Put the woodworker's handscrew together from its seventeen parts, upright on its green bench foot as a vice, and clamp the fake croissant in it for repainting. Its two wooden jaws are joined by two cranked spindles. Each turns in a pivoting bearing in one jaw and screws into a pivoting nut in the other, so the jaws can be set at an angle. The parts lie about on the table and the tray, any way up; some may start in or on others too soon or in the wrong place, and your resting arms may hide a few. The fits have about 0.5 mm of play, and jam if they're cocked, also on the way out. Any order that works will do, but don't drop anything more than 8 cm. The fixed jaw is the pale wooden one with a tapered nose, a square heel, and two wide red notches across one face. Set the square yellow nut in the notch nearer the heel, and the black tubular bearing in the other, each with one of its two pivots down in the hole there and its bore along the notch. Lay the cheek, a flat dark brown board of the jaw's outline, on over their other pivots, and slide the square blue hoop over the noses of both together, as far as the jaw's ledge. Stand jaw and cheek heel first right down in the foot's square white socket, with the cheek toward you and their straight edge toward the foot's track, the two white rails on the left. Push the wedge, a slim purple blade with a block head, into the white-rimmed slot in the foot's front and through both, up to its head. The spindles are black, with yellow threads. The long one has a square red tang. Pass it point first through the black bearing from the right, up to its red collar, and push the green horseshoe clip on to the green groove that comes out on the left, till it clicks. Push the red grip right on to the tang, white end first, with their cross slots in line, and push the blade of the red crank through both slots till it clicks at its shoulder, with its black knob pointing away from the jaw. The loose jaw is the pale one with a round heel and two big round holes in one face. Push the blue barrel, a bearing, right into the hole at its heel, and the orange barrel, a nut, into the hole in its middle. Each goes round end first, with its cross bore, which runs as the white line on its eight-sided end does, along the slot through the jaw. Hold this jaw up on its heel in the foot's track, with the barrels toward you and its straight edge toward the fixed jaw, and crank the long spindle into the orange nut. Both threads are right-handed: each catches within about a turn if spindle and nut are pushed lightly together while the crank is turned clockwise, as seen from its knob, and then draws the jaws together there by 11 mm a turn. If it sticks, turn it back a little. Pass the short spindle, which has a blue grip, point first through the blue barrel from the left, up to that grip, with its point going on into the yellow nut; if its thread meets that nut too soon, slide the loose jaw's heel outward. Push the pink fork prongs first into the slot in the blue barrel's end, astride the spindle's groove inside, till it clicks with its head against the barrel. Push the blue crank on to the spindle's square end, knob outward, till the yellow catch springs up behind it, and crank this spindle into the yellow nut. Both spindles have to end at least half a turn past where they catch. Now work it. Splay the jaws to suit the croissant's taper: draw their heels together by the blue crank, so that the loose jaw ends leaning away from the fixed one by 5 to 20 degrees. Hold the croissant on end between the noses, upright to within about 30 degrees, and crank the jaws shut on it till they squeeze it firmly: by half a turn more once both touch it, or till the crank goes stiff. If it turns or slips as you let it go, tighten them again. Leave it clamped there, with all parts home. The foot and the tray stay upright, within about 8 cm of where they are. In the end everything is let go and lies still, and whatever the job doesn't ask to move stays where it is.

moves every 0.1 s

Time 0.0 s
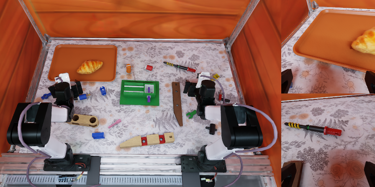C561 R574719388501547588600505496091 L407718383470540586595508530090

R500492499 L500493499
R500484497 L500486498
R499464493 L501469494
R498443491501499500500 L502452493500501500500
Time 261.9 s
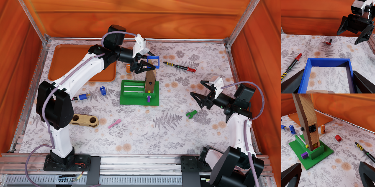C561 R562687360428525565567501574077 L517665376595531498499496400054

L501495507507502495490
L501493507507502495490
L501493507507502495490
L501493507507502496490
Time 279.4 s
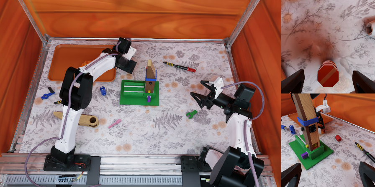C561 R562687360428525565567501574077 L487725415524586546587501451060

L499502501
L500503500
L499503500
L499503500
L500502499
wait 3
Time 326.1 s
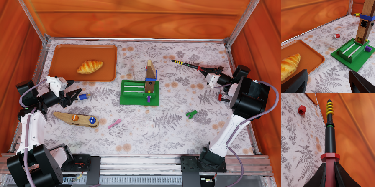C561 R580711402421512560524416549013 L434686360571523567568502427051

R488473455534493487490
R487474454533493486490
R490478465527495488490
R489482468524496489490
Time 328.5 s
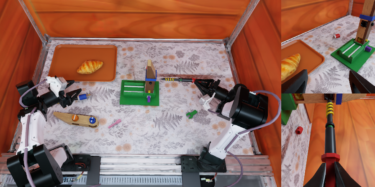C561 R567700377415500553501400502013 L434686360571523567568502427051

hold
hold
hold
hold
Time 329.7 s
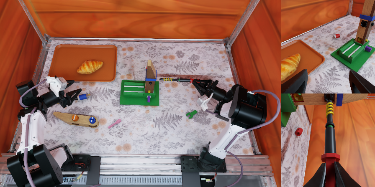C561 R565700376415500553501400501013 L434686360571523567568502427051

R495503501
R497505502
R500505503
R501505503
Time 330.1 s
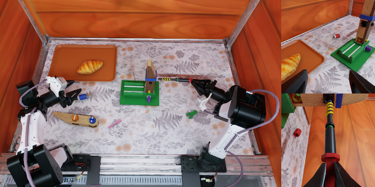C561 R563699376416499554501400500013 L434686360571523567568502427051

R502506502
R502506502
R502506502
R501506502
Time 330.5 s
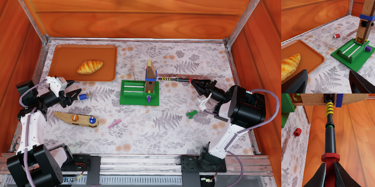C561 R563700376416499554501400500013 L434686360571523567568502427051

R501504501
R501502501
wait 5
R497499500
R494499500
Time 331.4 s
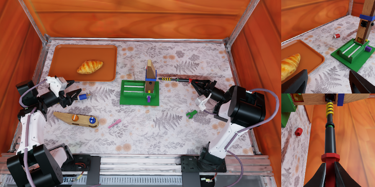C561 R563701377416499555502400502013 L434686360571523567568502427051

R492498501
R494498500
R497498500
R499498499
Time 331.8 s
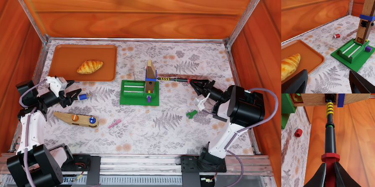C561 R562701377416499554502400502013 L434686360571523567568502427051

R499498499
R499498499
R499498499
R499498499
R499497499
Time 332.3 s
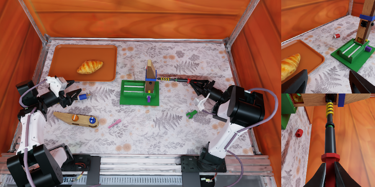C561 R562701377416500555503400503013 L434686360571523567568502427051

R499496500
R499496500
R499497500
hold
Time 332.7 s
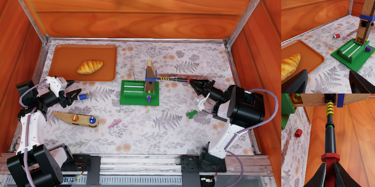C561 R562701377416500554502400502013 L434686360571523567568502427051

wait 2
R497499501
R495498501500499499490
R492498501
R492499501
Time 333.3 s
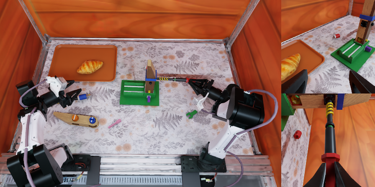C561 R560700377415500553501400501013 L434686360571523567568502427051

R493501502
R493503501
R493502501
R493501500
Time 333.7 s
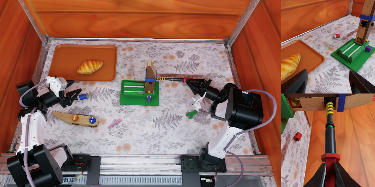C561 R557700377415500553501400502013 L434686360571523567568502427051

R493500501
R493500501
R493500501
R493500500
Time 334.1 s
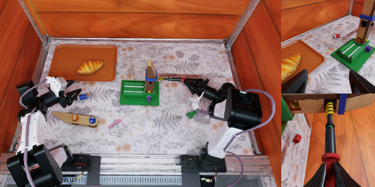C561 R554700377415501553501400502013 L434686360571523567568502427051

R493500500
R493500500
R493500500
R493499500
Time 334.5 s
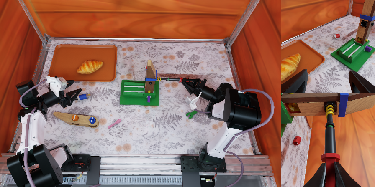C561 R552700377415501553501400503013 L434686360571523567568502427051

R493499500
R493499501
R493500501
R493500501
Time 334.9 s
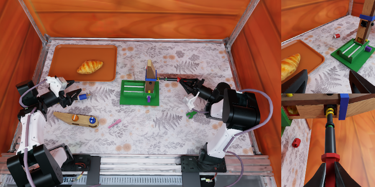C561 R549700377415501553501400503013 L434686360571523567568502427051

R493500500
R492500500501501501490
R493500500
R492500500
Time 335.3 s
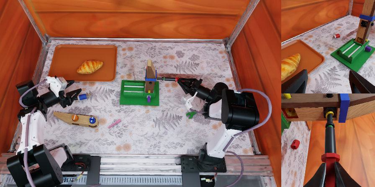C561 R547700378416501554501400502013 L434686360571523567568502427051

R492500500
R493500500
R493500500
R492500500
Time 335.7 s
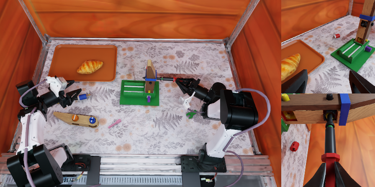C561 R544700378416500554501400502013 L434686360571523567568502427051

R492500500
R492500501
R492500500
R492500500
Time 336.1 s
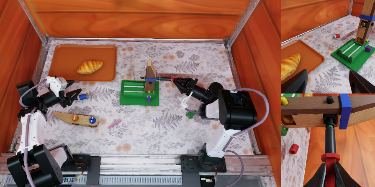C561 R542700378416500554501400502013 L434686360571523567568502427051

R492500500
R493500500
R493500500
R492500500
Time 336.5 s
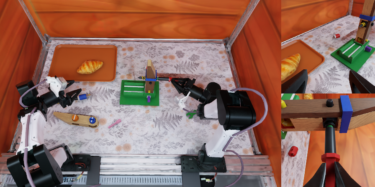C561 R539700378416500554501400502013 L434686360571523567568502427051

R491500500
R493500501
R493500501
R493500501
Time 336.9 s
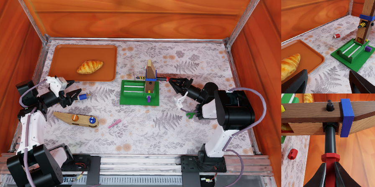C561 R536700378416500554501400502013 L434686360571523567568502427051

R493500501
R492500501
R492500501
R492500501
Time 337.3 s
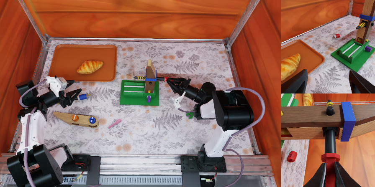C561 R534700378416500554501400502013 L434686360571523567568502427051

R492500501
R492499501
R492500501
R491500501
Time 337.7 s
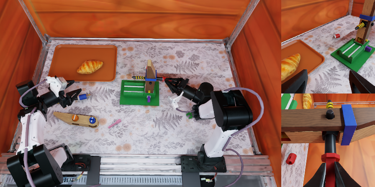C561 R531700378416500554501400502013 L434686360571523567568502427051

R490500501
R491500501
R491499501
R490500501
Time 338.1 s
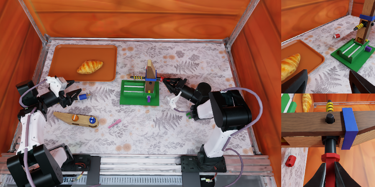C561 R529700378416500555501400502013 L434686360571523567568502427051

R490500501
R490500502
R490500502
R490500502
